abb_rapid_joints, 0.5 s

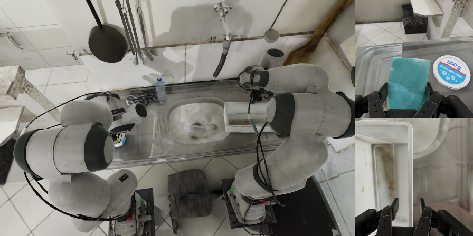R joints 0 5 -16 -135 -1 138 -98, 483 -448 158, -2 -2 -100, 99 -13 -2, 45. L joints 37 -1 -43 -155 67 134 -143, 388 397 116, 10 66 -74, 99 -17 -1, 74. Camera -104 36 1135, 47 -3 -88, -11 -99 -2
T_ROB_R: MoveAbsJ [0.4,4.8,-16.4,-134.8,-0.9,138.3,-98.1], vmax, fine, tool0;
T_ROB_R: g_MoveTo 44.9;
T_ROB_L: MoveAbsJ [37.3,-0.9,-43.2,-155.2,66.6,133.8,-143.4], vmax, fine, tool0;
T_ROB_L: g_MoveTo 73.6;

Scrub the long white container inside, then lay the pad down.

T_ROB_R: g_MoveTo 44.0;
T_ROB_L: MoveAbsJ [26.9,-17.7,-43.1,-160.4,53.1,139.9,-127.7], vmax, fine, tool0;
T_ROB_L: g_MoveTo 33.5;
